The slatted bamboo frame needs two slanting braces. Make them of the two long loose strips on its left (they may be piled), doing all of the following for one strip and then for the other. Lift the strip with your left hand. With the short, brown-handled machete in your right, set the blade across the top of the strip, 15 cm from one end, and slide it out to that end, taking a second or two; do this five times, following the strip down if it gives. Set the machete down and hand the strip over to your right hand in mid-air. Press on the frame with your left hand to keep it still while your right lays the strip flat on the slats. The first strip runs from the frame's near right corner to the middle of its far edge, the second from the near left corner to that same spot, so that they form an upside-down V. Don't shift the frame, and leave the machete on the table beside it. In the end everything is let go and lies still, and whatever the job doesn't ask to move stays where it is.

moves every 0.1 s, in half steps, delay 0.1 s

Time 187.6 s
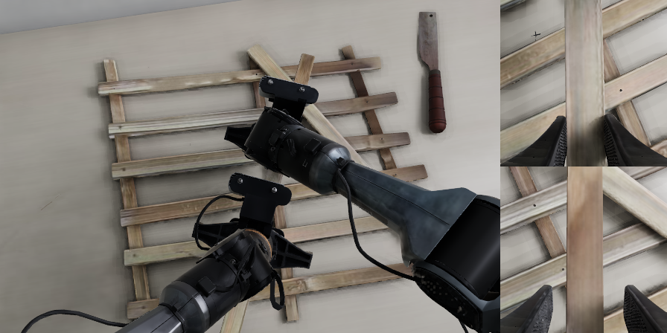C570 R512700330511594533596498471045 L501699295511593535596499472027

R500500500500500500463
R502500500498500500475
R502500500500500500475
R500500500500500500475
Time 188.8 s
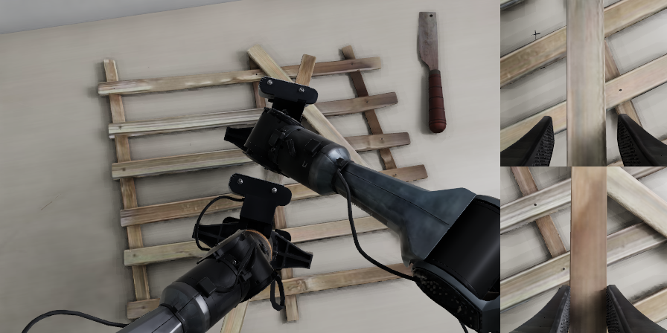C570 R512700330511594533596499472026 L501699295511593535596499473047

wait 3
L498484487
L494468475
R496498501 L489454456496502501500
R493496503 L490448441491506503500
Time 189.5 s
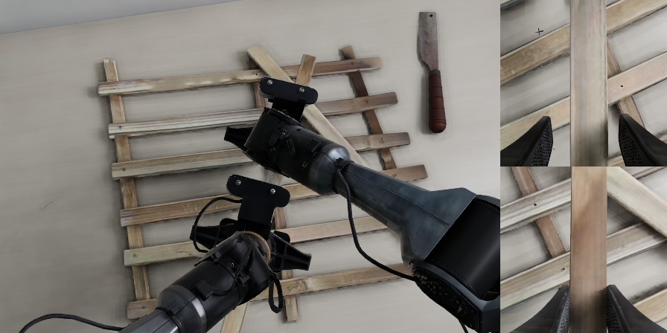C570 R512700330511594533596499472026 L500697294510593535596500473048

R472498509499500504490 L496464428474516508483
R448496517501498506490 L500482419461524514483
R412504525502498511490 L505512424459526513476
R389514530504496513490 L510534433461524512484
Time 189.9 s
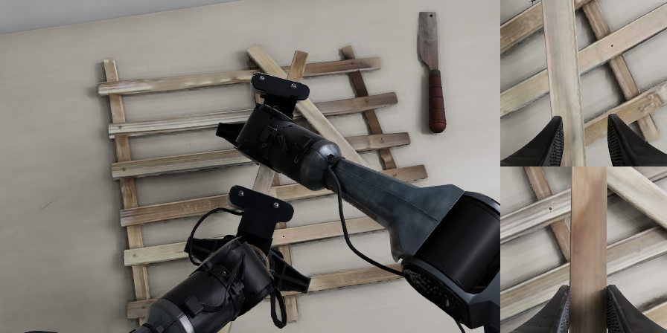C570 R507701333509594534596501472026 L499692284507597522594501465028

R381520530504496515490 L509574457474516508484
R383522529502498514490 L509600473483508503490
R407522522500500512490 L506598487492504499500
R428522516500500510490 L507588493
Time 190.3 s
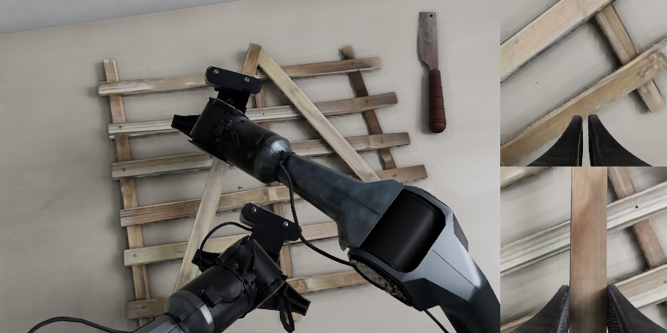C570 R488706338502593536596509474026 L499703277503600507590500457004

R454522508499498506490 L509564497
R469522505 L509546497
R481520503 L507526497
R488518500 L507514495
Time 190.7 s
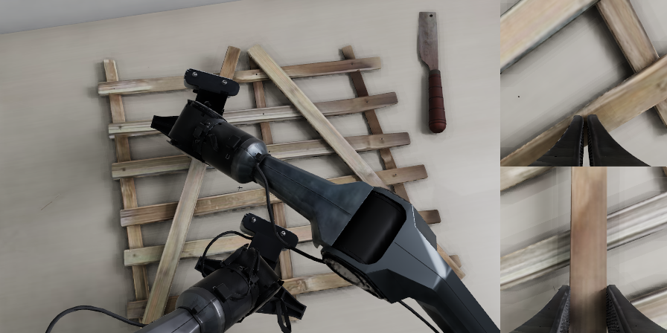C570 R481711340499593536596511475026 L499713277503600506590500457004

R492516499 L505510495
R494514499 L505510495
R494512501 L505510495
R494514501 L505510495
